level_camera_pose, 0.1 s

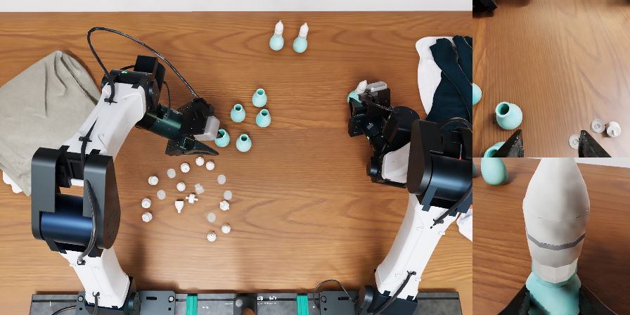R 308 889 465, -23 36 90, 97 2 24, 27. L -38 766 298, 80 58 -16, -19 0 -98, 38. Camera 908, 1 94 33, 100 -1 0
R577722366477536590597502524027 L490691325580558484481500402038

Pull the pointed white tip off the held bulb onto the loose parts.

R575715365473536589596501528018 L490691324580558484481500402038
